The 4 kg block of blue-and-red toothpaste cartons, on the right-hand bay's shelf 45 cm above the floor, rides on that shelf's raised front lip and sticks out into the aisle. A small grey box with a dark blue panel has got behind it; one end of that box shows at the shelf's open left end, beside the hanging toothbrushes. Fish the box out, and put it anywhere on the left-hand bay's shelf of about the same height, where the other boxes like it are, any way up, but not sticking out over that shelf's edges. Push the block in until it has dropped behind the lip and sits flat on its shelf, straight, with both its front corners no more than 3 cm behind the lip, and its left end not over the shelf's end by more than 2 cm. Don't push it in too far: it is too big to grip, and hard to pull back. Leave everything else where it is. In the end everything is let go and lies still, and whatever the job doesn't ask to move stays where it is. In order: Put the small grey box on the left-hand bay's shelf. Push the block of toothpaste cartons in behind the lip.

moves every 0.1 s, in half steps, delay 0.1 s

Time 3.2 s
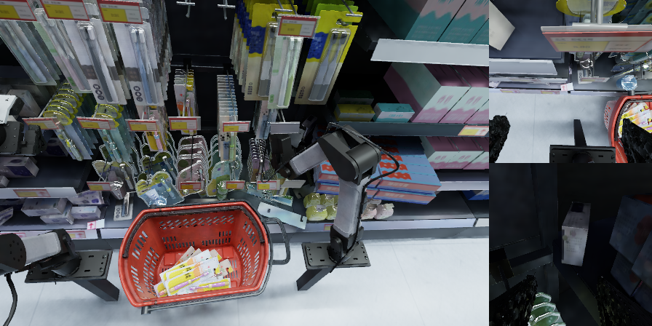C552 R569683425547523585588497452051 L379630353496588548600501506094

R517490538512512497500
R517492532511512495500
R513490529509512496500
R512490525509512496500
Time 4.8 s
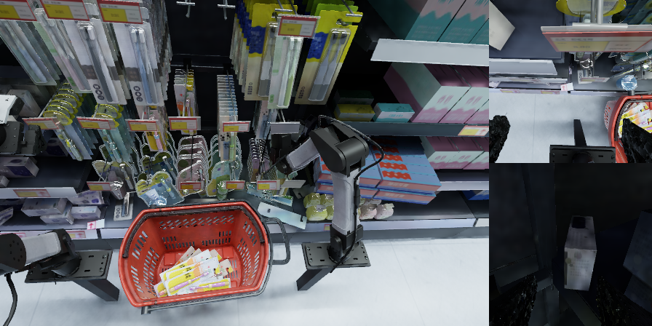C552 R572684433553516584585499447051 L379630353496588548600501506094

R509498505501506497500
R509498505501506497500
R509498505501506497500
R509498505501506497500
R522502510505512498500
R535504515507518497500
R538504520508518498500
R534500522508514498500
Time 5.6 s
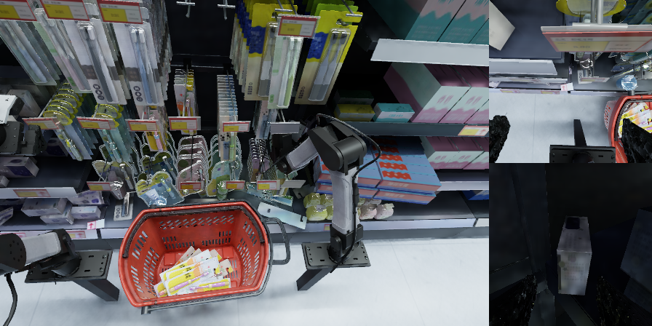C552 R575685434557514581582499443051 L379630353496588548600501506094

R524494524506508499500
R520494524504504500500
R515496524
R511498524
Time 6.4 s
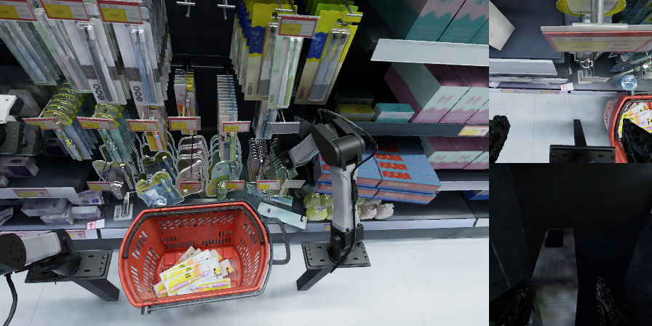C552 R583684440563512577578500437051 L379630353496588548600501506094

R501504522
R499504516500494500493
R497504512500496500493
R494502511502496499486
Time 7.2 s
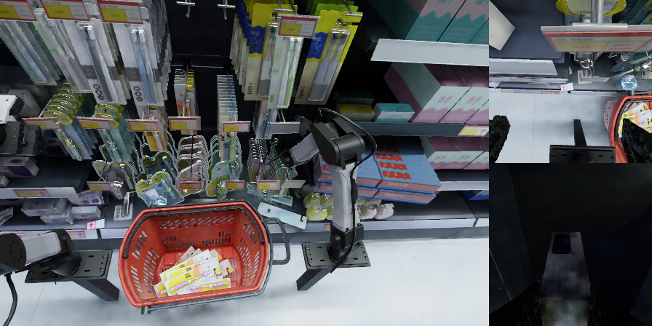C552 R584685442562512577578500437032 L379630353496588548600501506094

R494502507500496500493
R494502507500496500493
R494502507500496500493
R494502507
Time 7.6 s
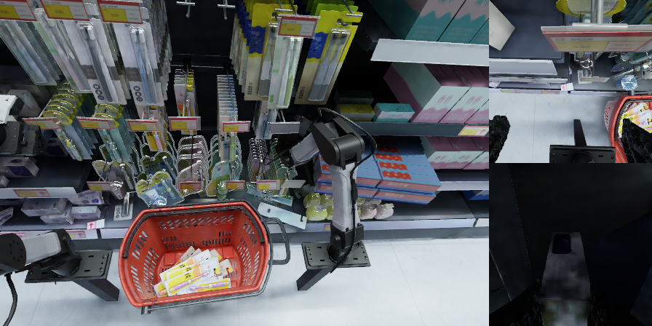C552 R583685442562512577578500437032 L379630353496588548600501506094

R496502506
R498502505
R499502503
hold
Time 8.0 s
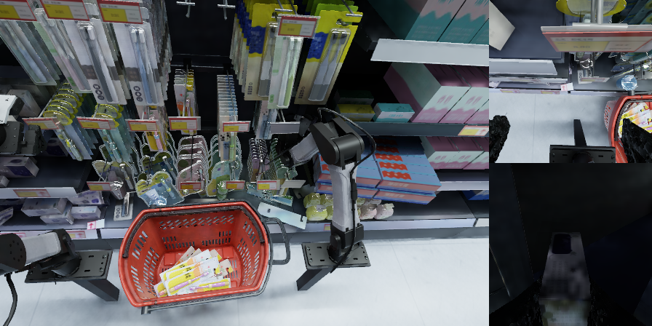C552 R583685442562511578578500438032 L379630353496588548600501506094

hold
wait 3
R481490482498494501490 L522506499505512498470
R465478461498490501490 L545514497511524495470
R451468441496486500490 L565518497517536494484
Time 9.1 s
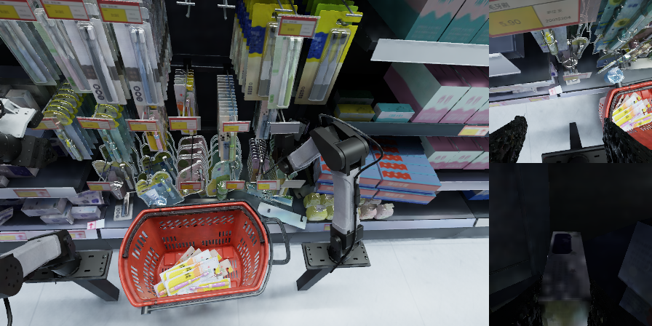C552 R574682433553514584585496448032 L390635351508585552599498488065

R471460421502484505490 L555498510522532494500
R471464417501482506490 L555498510522532494500
R470466410501480506490 L556498507522532494500
R466462410502478508490 L558498507523532492500
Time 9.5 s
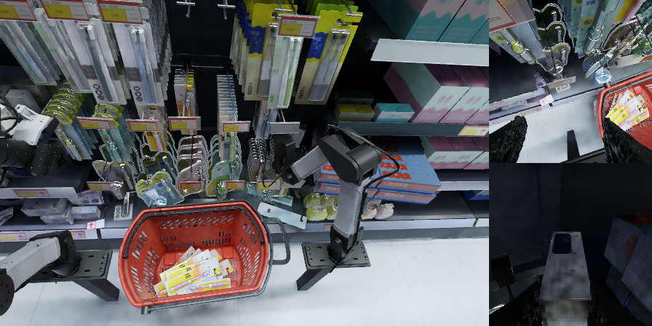C552 R568679421543516589590494457032 L397638351518582555596497473065

R467466409502476508490 L561498507523534492500
R473474418499478507490 L558498507522530490500
R475476417496474506490 L562498507522532490500
R474478413495468504490 L569500506523534487500
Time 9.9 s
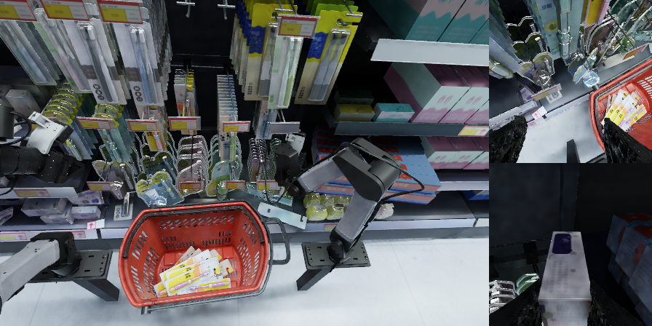C552 R562674409530517594595496470032 L405640350528577557591498458065

R482484427495474504490 L558498507520528486500
R479486426495470502490 L562496507521528484500
R476490423492464502490 L569496506522530481500
R483496433492470502490 L562494505519526483500
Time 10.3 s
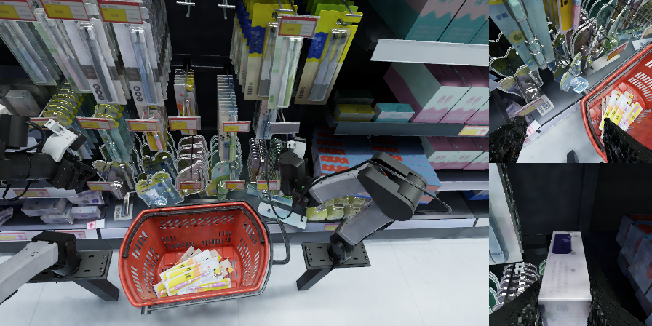C552 R557671398513519597599498487032 L413644350539573556583498444065

R480494432492468502490 L566494505518526481500
R474500428490462498490 L573494506521528479500
R468504416489454496490 L588504500521534475500
R464500417489452496490 L592504500521536473500
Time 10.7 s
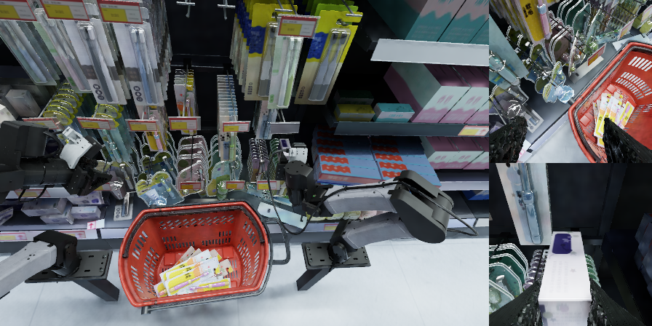C552 R552668389494522597600500506032 L423648349551568552573497432065

R461506425490450492490 L594498503522536470500
R460514428491448489490 L598494503523536468500
R460518432492448486490 L600494503524538465500
R457518434494446487490 L602492502524538465500
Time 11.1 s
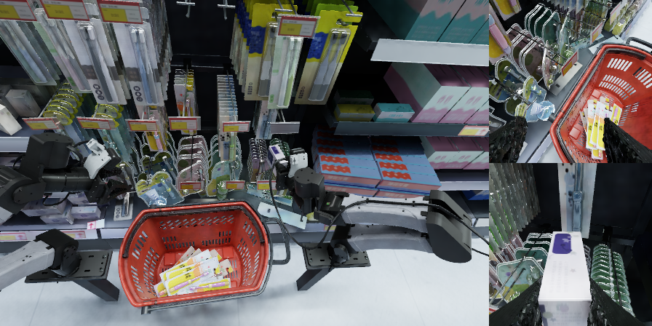C552 R545666378469524592595502531032 L436655348566561544559495419065

R452512434495444489490 L604490501523538463500
R450510435496444491490 L606490500521540464500
R448508434497442493490 L607492497521540464500
R444504435498442495490 L607488497520540462500
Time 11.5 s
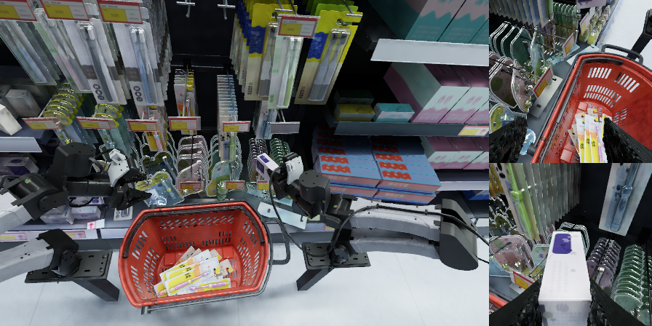C552 R538666371448529580584500554032 L449661347579552533542493410065

R441496434501440497490 L606484496522542461500
R439488438502440499490 L605478494523542459500
R436480441502440504490 L603476490525542458500
R432476443502442505490 L603476486527544457500
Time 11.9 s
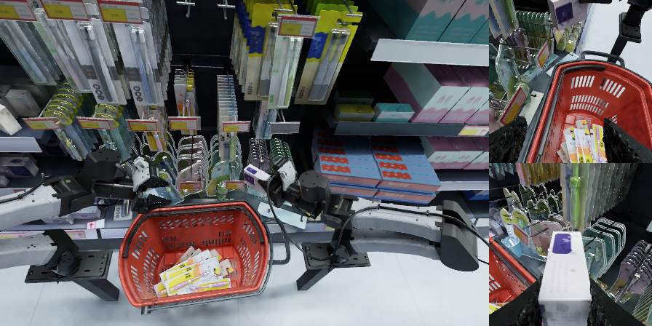C552 R529669362429534562565499576032 L463669347588544518525491404065

R428462447504442509490 L576460489525534462500
R424448449508440514490 L547450492521522469500
R420436455510440517490 L523442492519514474500
R420434455511440519490 L515456489513512481500
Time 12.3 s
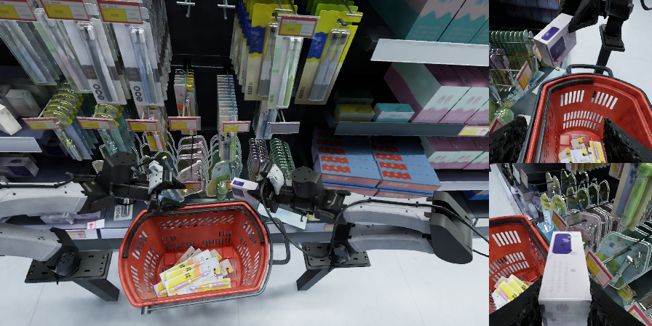C552 R520672356417540539543502590032 L473670347594534509512494401065

R440438466511456519490 L510468489509510487500
R447440465511458519490 L508476488507508490500
R452442467511462519490 L508478488507508490500
R450444472510462517490 L508480488507508490500
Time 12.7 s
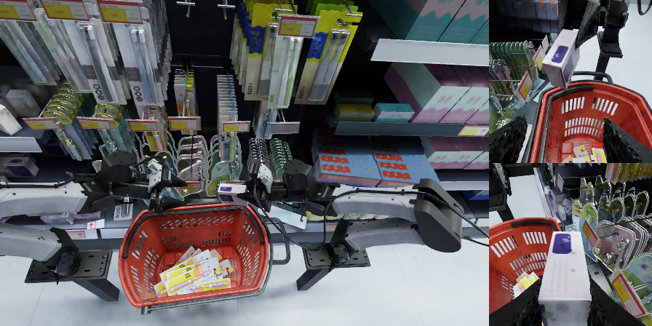C552 R511670351410539519522504597032 L474668347595531509511496401065

R464446479510472517490 L508480488507508490500
R469448481510476517490 L506482489506508493500
R474450481510478517490 L506484489504508494500
R473454484509478516490 L506484489504508494500
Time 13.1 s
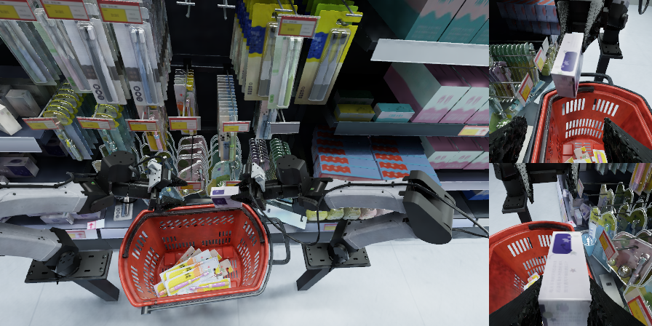C552 R506669349408537507509505599032 L474668347595530509511497401065

R473456484509480516490 L506484489504508494500
R474454486509480516490 L506484489504508494500
R476456487509482516490 L506484489504508494500
R476456487508482514490 L507484490504506494500
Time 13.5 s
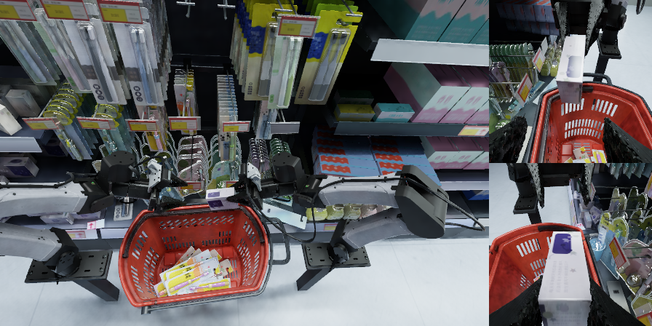C552 R503668347407537499501505600032 L474667346595529508510497401065

R482458489508486514490 L506484493506504495500
R487460491508490514490 L505486496505502496500
R492464493508492512490 L504488498505502496500
R493464494508494512490 L502488499
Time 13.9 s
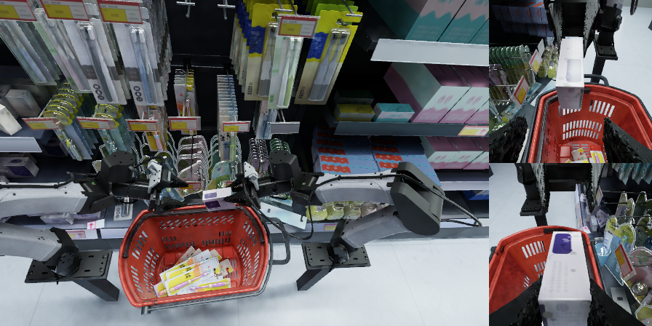C552 R501667346407536495496505600032 L474667346596529507508497400065

R494466496508496512490 L502490499
R494464496508496512490 L502490499
R494466496508496512490 L502492499
R494466496508496512490 L500492500
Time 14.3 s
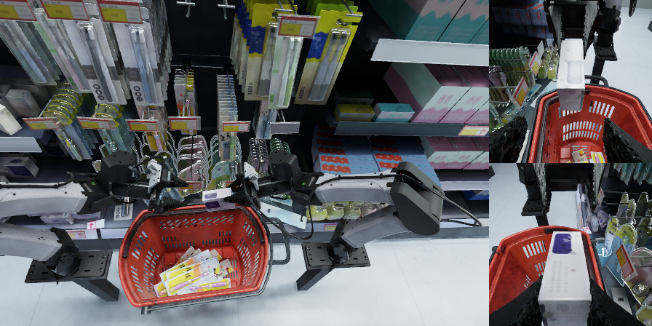C552 R501667346407535494496505600032 L474666345596528506507497400065

R494464496508496512490 L500492500
R494466496508496512490 L500492500
R494466496508496512490 L500492500
R494466496508496512490 L500492500
R495466498508496512490 L500494500
R495466498508496512490 L500494500
R495468498507496510490 L500494500
R495470498507498510490
R496470500506498508490
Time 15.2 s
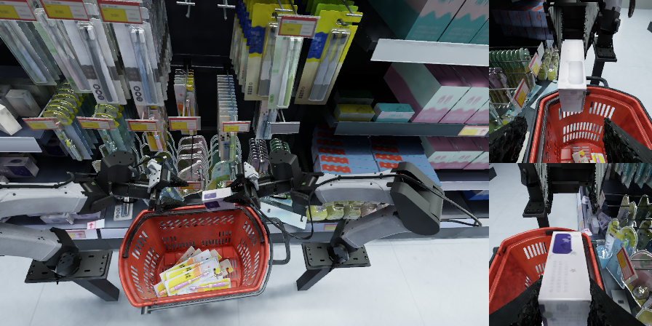C552 R501666346406534493495505600032 L475666345596527506507498400065

R497472499506498508490
R497472499506498508490
R497474499506498508490
R497474499506498508490
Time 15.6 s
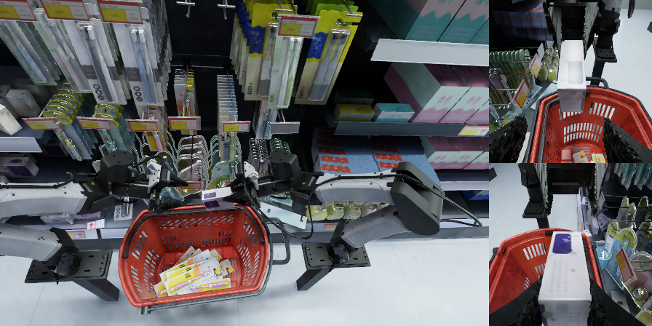C552 R501666346406534493494504600032 L475666345596527506507498400065

R497474499506498508490
R497474499506498508490
R497474499506498508490
R497476499505500506490
R499478498505500506490
R499480498502500505490
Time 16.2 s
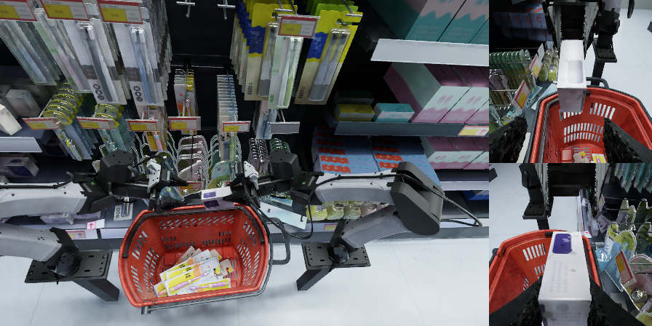C552 R501665346406533493494503600032 L475665345596527506507499400065

R501482497
R501484497
R501484497
R501484497
R501484497
R501484497
R501486497
R499490498
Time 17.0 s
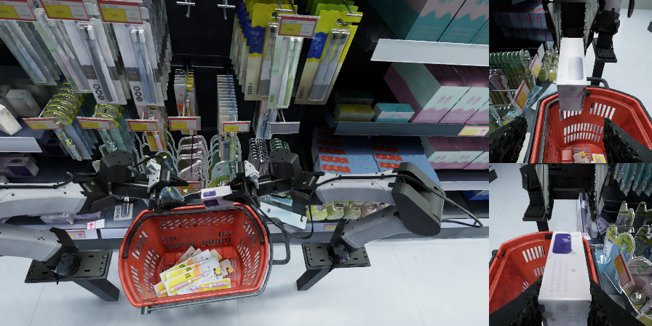C552 R501664346405532493494502600032 L475665345596527506507499400065

R499496498
hold
hold
L521502502
L540504501499500503500
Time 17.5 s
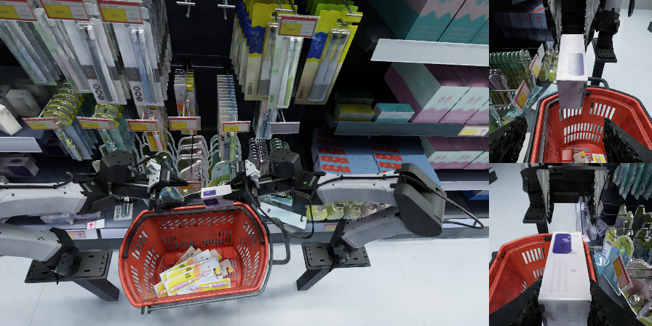C552 R501663346405531494494501600032 L475665345596526506507499400065

L557506505
L566502518498494505500
L565492527501490502500
L559488528500490500500
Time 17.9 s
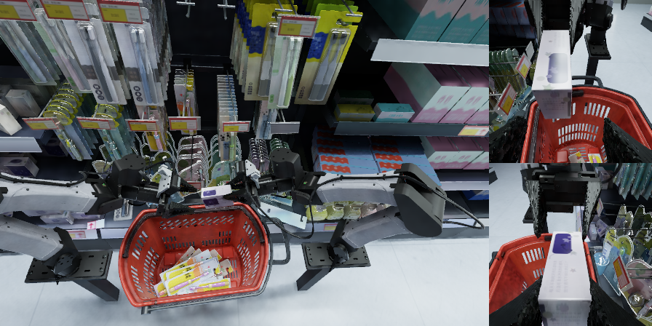C552 R501663346405531494494501600032 L482668342596529502502499400065

L550492528498488501500
L534494526498490501500
L531494525497490499500
L529494524497490499500
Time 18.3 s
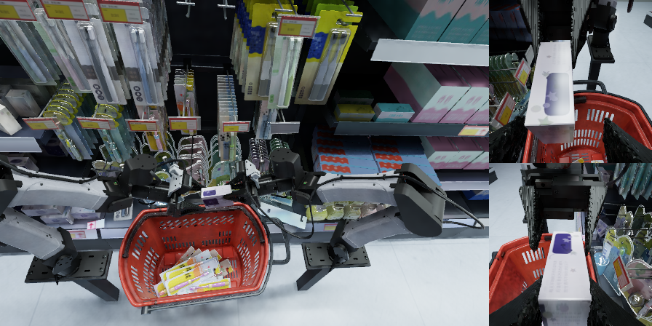C552 R501663346405531494494501600032 L488667343595530503503501400065

L531496521496492500500
L533494520496492500500
L531494521496492500500
L531494521496492502500
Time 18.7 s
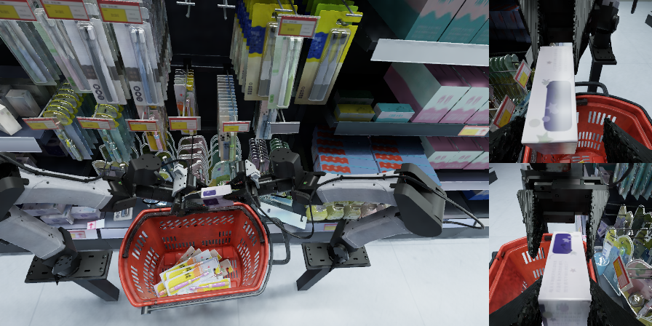C552 R501663346405531494494501600032 L491667343595530503503501400065

L527496521496492502500
L522496519496492502493
L515502518496492502493
L513504518495492502486
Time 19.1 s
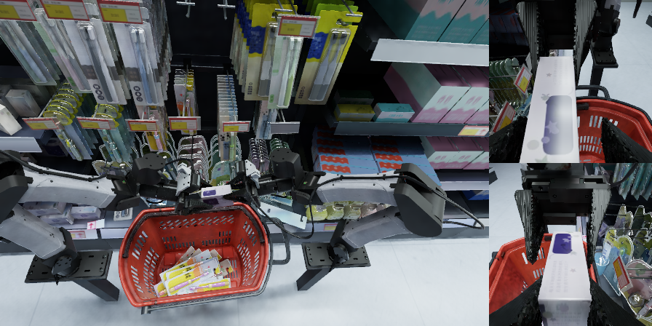C552 R501663346405531494494501600032 L493666344595530504503502400060

L513504518495492502486
L512504517495492502486
L512504517495492502486
L511504515494494501486
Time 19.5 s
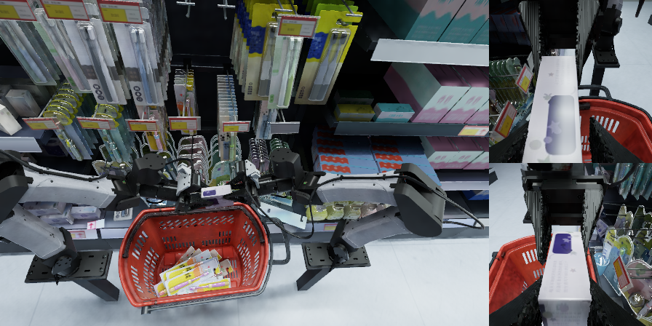C552 R501663345405531493494502600032 L493666344595530505505502400040

L512504512494496501486
R500502504 L512504508494498501486
R500500504 L512504508495498502486
L513504509496498502493
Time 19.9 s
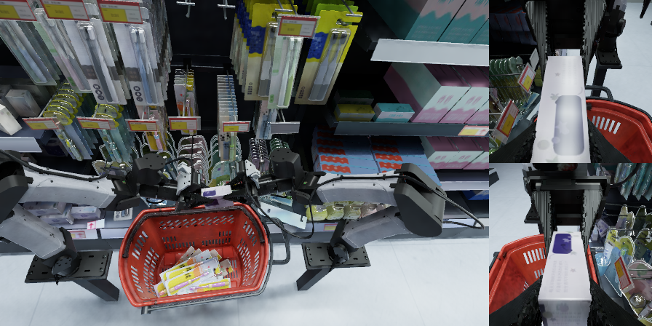C552 R501663345405531493493502600032 L493666345595530506506501400032

L513504509496498502493
L512504508496498502493
L512504508
L512504508
L512504508
L513504509
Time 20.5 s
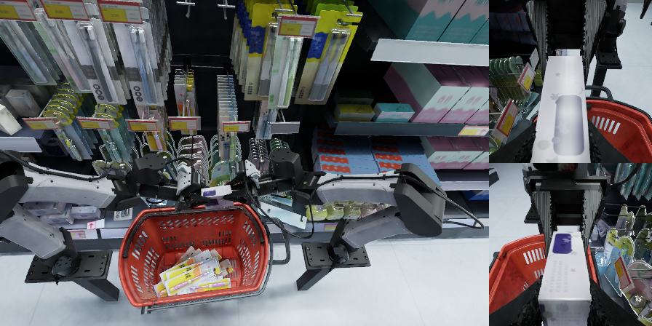C552 R501663345405531493493502600032 L493667345595530506507500400032

L512502508
L510498507
R498494501 L509496505
R498494501 L509496505
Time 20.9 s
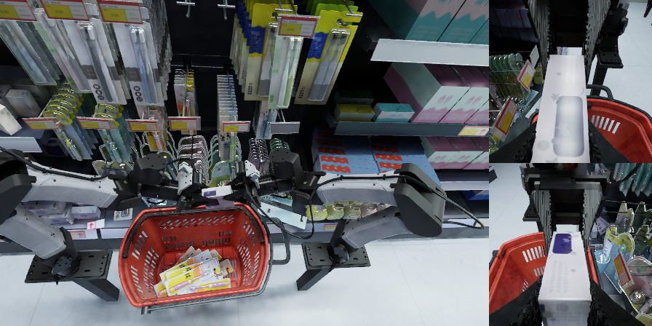C552 R501664346406532494494502600032 L493668345595531507507498400032

R498494501 L509496505
R497494499 L509496505
R497494499 L509496505
R497494499 L509494505
R498492501 L509494505
R498492501 L509494505
R498492501 L509494505
R498494501503500503529 L507494506
R498492501503500503529 L506494504
R498496501501500502519 L506494504
R503510497 L503494503
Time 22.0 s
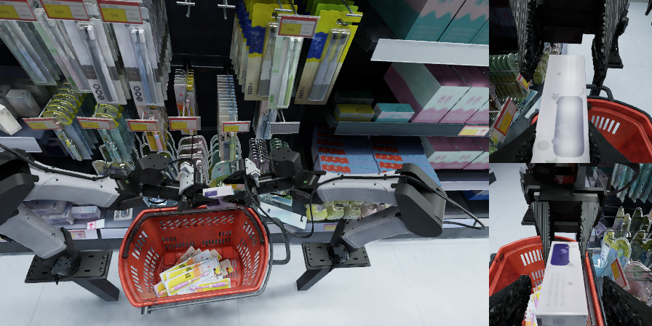C552 R500661346405530495494500600059 L494668346595531506507498400032

R505520496 L502494505
R506522495498498495500 L502492505
R534516498498506486535 L473492508503494501490
R564512500496512477535 L442490513502488504490
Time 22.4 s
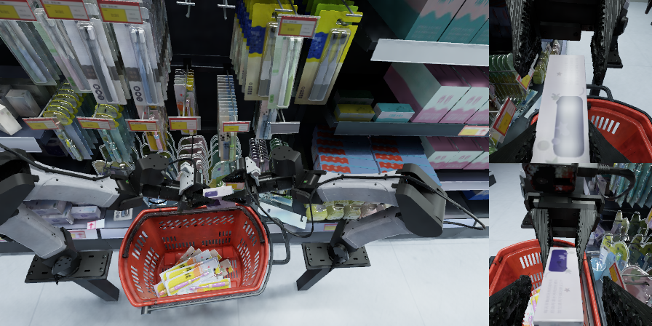C552 R500660346404528495495500600068 L494668345595531506507498400032

R588510500495516469518 L415490517501482506490
R571530501495514469500 L425496514501484506490
R568552504490516463500 L421506514498482510490
R571568507485520458500 L414520513496480515490
